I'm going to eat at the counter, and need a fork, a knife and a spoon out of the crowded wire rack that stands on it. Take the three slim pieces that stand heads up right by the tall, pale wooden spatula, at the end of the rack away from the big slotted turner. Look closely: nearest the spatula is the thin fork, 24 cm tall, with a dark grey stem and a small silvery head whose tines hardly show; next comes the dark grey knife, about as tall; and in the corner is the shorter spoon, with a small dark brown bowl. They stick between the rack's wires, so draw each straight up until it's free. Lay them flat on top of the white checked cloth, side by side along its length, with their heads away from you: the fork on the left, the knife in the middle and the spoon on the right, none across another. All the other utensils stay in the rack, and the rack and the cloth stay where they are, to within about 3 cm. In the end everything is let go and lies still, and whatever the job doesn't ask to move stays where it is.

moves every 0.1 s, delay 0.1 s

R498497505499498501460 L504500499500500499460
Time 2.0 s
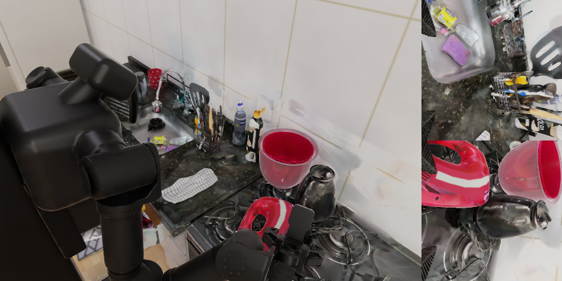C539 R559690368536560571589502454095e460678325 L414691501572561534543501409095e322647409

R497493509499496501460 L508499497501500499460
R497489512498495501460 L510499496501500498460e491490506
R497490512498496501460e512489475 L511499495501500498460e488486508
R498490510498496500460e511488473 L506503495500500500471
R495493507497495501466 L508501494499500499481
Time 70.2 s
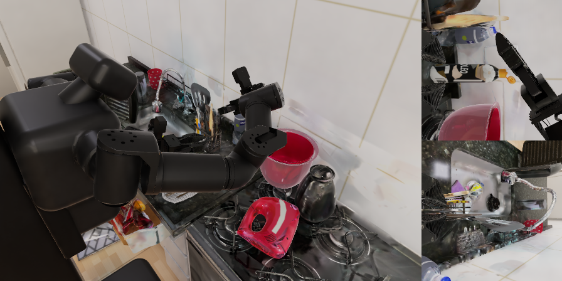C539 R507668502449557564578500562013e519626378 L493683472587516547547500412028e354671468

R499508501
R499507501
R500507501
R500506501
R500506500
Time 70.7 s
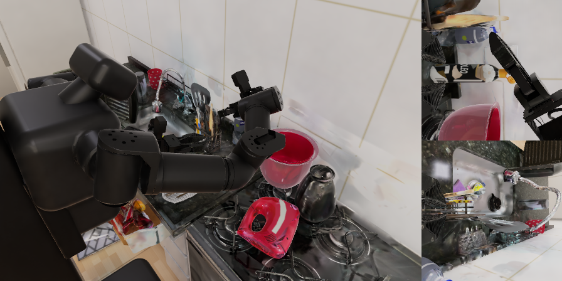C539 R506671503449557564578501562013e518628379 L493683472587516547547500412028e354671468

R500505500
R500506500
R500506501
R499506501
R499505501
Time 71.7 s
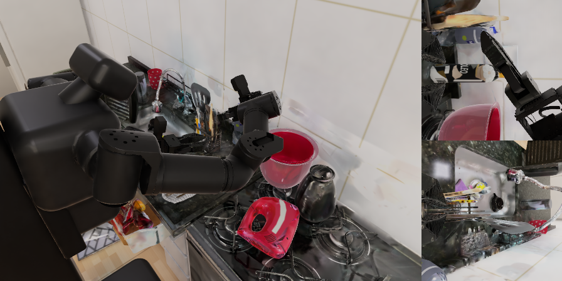C539 R506675503449557564578501562013e517630380 L493683472587516547547500412028e354671468

hold
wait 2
R499502502
R498503504
R497504504
R497504504
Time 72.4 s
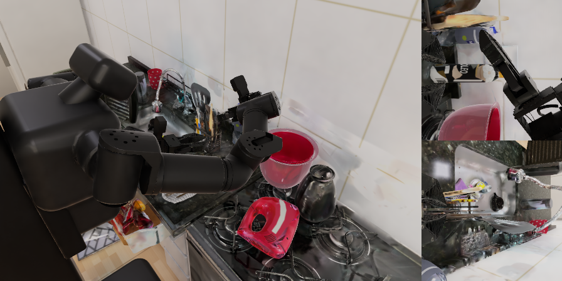C539 R505676504449557564578500562013e517630380 L493683472587516547547500412028e354671468

R497503504
R497503504
R498502502
R499502502
R498502503
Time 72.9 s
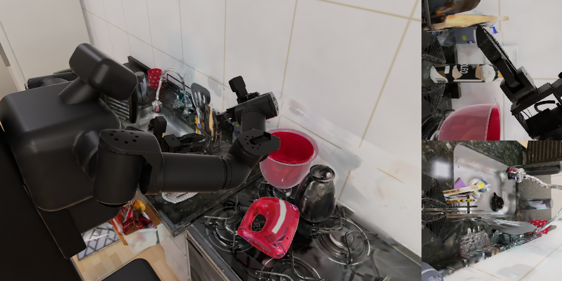C539 R504678506449557564579500562013e516630382 L493683472587516547547500412028e354671468

R497503503
R497503503
R498503503
R498503503
R497503503
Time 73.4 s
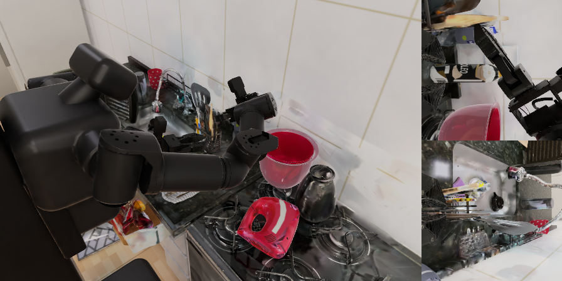C539 R503679507449557564578500562013e515631383 L493683472587516547547500412028e354671468

R498503502
R498501501
hold
hold
hold
R500500500500500500487
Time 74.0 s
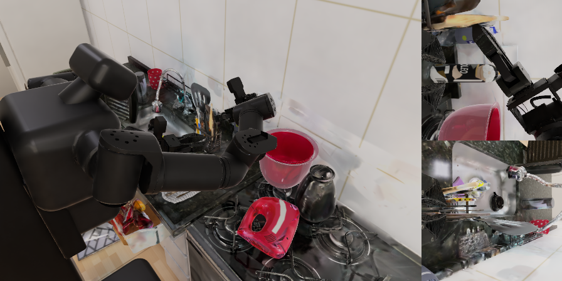C539 R503680508449557564579500562013e514631384 L493683472587516547547500412028e354671468

R500500500500500500487
R500500500500500500492
hold
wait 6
R499494500
R499488499
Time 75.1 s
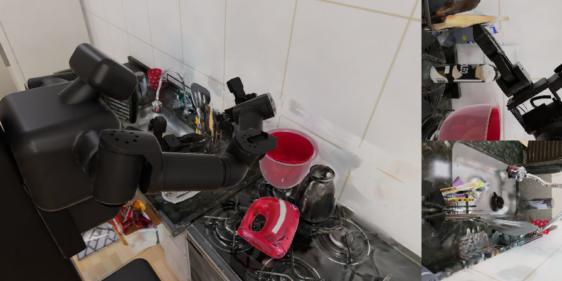C539 R502679508449558564579501562002e515630384 L493683472587516547547500412028e354671468

R500472499
R501460500
R501452501
R502451501
R502450501
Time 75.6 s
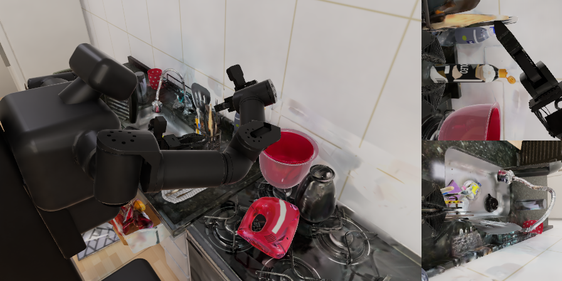C539 R502663507449558564579501562002e517623384 L493683472587516547547500412028e354671468

R501450501
R501451501
R501451501
R501468501
R500485502e499498503
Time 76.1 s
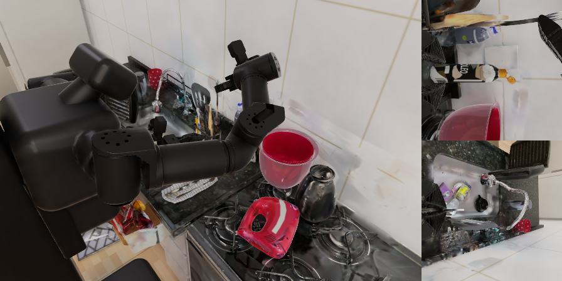C539 R502644508449558564579501562002e518615385 L493683472587516547547500412028e354671468

Re499504502
hold
hold
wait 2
R504499495
R508499491499500501499
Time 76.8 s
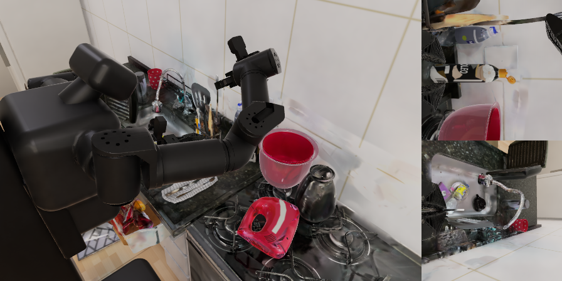C539 R502642507449557564578500562002e518614385 L493683472587516547547500412028e354671468

R512500488499501502499
R513500489499502502499
R510500492
R508502491498501502499
R507504489498501504499
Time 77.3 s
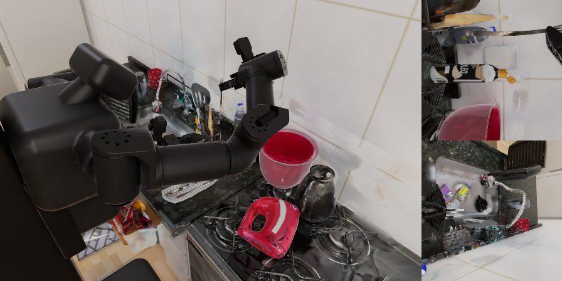C539 R506642503448557563579504561002e520614381 L493683472587516547547500412028e354671468

R510505488498501504499
R511506487497501504499
R511506487497502504499
R511506487497502504499
R507509488497502505499
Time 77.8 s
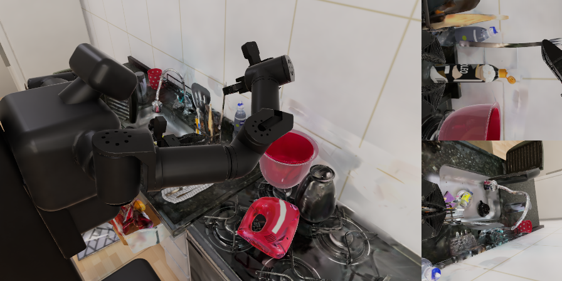C539 R510644497445556561579512560002e521615379 L493683472587516547547500412028e354671468

R505511490497502506499
R504513490496503507499
R503513490495503507499
R503511492496502505499
R502511492497502505499
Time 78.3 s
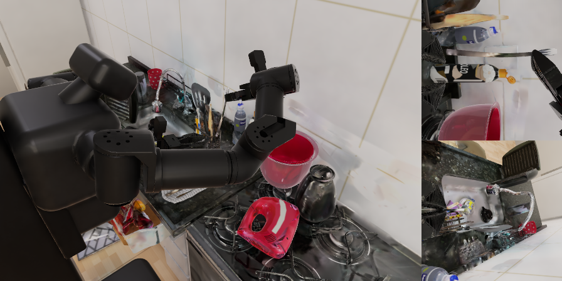C539 R511649493441554560579524556002e522618376 L493683472587516547547500412028e354671468

R501513492496502506499
R501515491496502507499
R500514492496502507499
R500512493496502506499
R500511493496502505499
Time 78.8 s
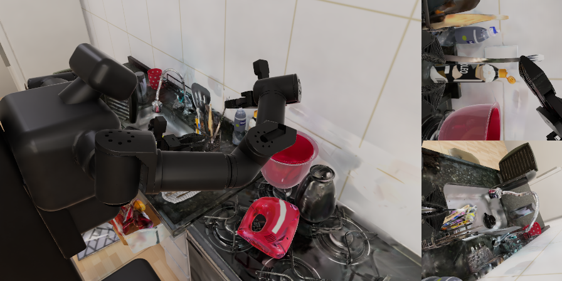C539 R510655489437552558577536552002e521621375 L493683472587516547547500412028e354671468

R499512493496502506499
R500514492496503507499
R500515492496503507499
R500512494497502505499
R499512493497502505499
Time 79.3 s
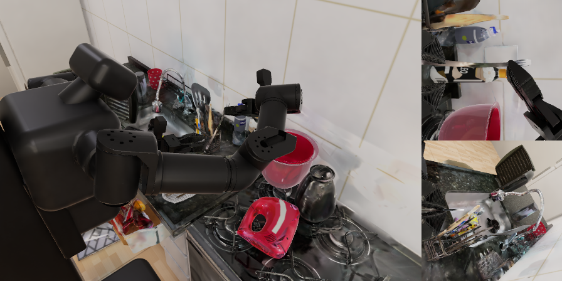C539 R509661486434549557575546547002e521623375 L493683472587516547547500412028e354671468

R498512492496502506499
R498514491496502506499
R497513492496502506499e497513498
R497513492496502506499e497513498
R493510494497501506499
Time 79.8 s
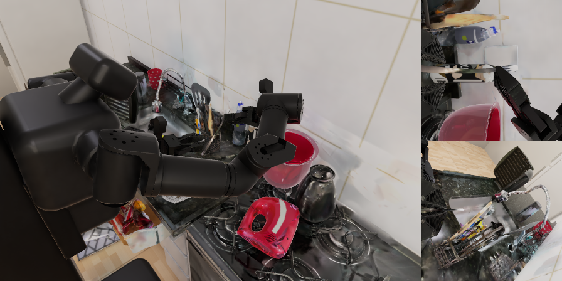C539 R508667482431546556571557541002e521628373 L493683472587516547547500412028e354671468

R491509494498501505499
R492508494498501504499
R494507493498501503499
R496506494498501502499
R496506494498501502499
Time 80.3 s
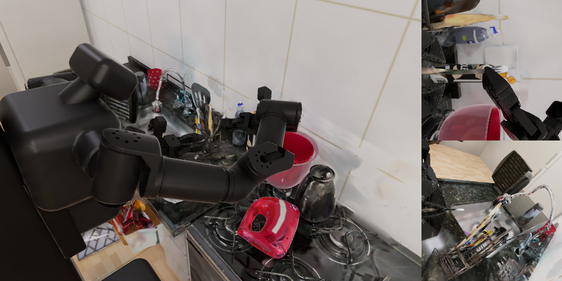C539 R504670480429544555568562539002e520631372 L493683472587516547547500412028e354671468

R496506495498501503499
R496504495
R496503496
R496502496
R497502496
